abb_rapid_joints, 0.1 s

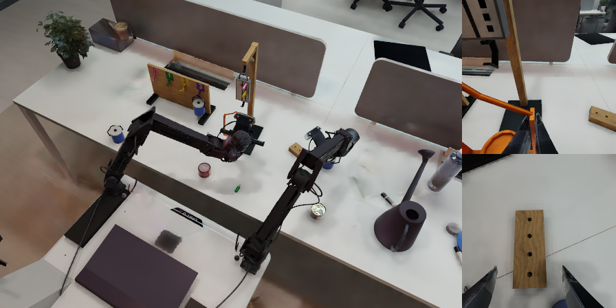R joints -12 139 122 -65 -41 -79, 516 -309 56, 22 60 -77, 93 -36 -2, 69. L joints -60 121 89 7 -66 -21, 403 -71 200, 97 13 -22, 12 -99 -3, 4. Camera -399 -448 1189, 53 30 -80, 49 -87 0
T_ROB_R: MoveAbsJ [-12.2,139.4,122.3,-65.0,-40.6,-79.0], vmax, fine, tool0;
T_ROB_R: g_MoveTo 69.1;
T_ROB_L: MoveAbsJ [-59.5,120.7,89.4,6.9,-65.5,-20.5], vmax, fine, tool0;
T_ROB_L: g_MoveTo 3.9;

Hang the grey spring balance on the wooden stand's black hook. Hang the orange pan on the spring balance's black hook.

T_ROB_R: MoveAbsJ [-12.2,139.6,122.4,-66.1,-40.6,-79.8], vmax, fine, tool0;
T_ROB_R: g_MoveTo 70.4;
T_ROB_L: g_MoveTo 0.0;
